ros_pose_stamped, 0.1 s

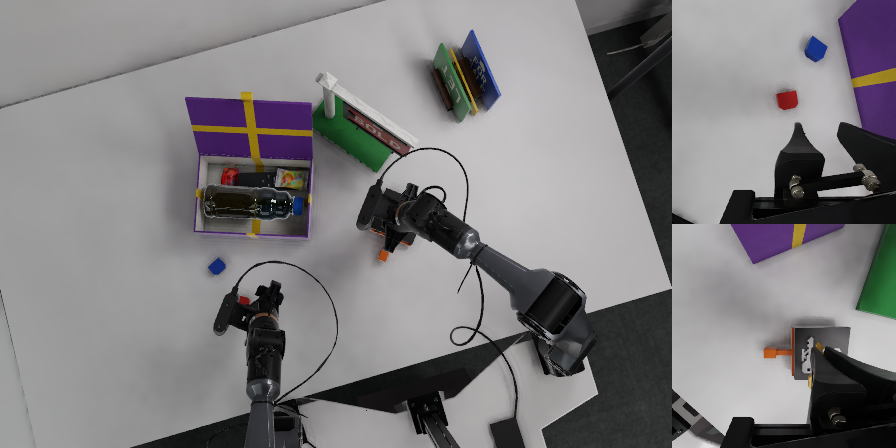R 343 -34 88, 13 17 -98, 79 -61 0, 9. L 253 267 63, 37 5 -93, 73 -63 26, 48. Camera 223 105 1470, 10 -2 -99, -27 -96 -1
right_pose: {position: {x: 0.3435, y: -0.0345, z: 0.0880}, orientation: {x: -0.892, y: -0.439, z: -0.097, w: 0.047}}
right_gripper: {position: 0.0090}
left_pose: {position: {x: 0.2531, y: 0.2673, z: 0.0626}, orientation: {x: 0.885, y: 0.426, z: 0.179, w: 0.058}}
left_gripper: {position: 0.0477}

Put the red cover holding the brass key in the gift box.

right_gripper: {position: 0.0000}
left_pose: {position: {x: 0.2536, y: 0.2803, z: 0.0583}, orientation: {x: 0.873, y: 0.459, z: 0.168, w: 0.007}}
left_gripper: {position: 0.0484}
